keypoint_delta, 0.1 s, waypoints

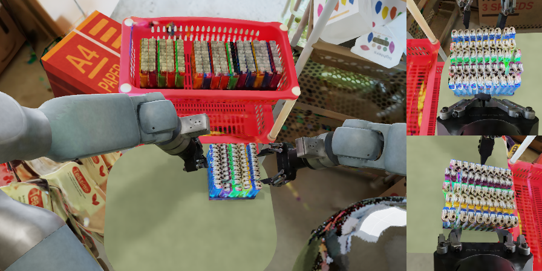R 250 947 449, -48 86 18, -7 -24 97, 65. L 111 934 443, 46 88 9, 7 7 -100, 0. Camera 1500, 9 86 49, 99 -11 0

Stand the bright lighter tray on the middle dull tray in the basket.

R487492498502503499501499507 L511494500502499502501499502
